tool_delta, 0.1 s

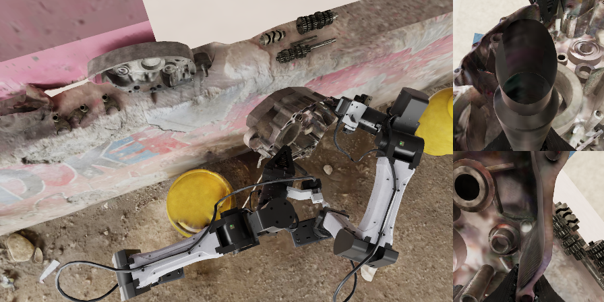R 266 713 384, -74 29 61, 35 -61 71, 9. L 139 680 233, 31 9 95, 12 98 -13, 11. Camera 1120, 0 95 33, 100 0 0

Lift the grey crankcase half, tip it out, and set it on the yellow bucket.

R570545461487510482491 L517439488516505504489
